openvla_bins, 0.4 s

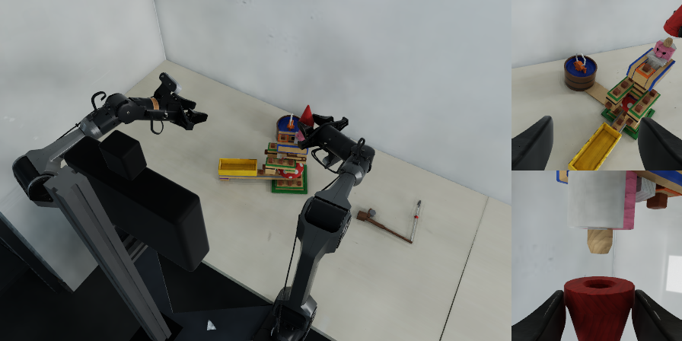R 152 -138 1219, -52 -51 68, -84 45 -31, 46. L -164 -165 1172, 73 -6 68, 57 60 -56, 58. Camera 1176, -1 -61 -79

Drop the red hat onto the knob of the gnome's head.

128 128 128 128 128 128 0 128 128 128 128 128 128 150
